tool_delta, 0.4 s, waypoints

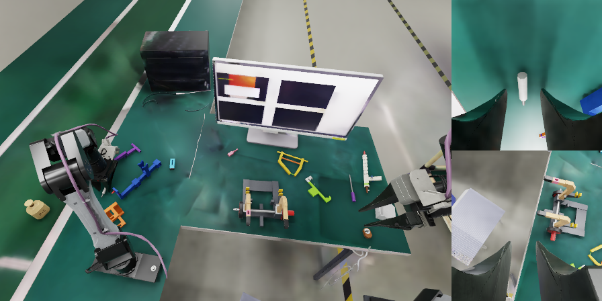R 287 487 203, -85 53 -2, -13 -17 98, 27. L -464 852 473, 1 100 0, 99 -1 -11, 37. Camera 869, 0 79 61, 100 0 0

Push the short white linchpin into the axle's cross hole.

R500500500500500500499 L500500500500500500463
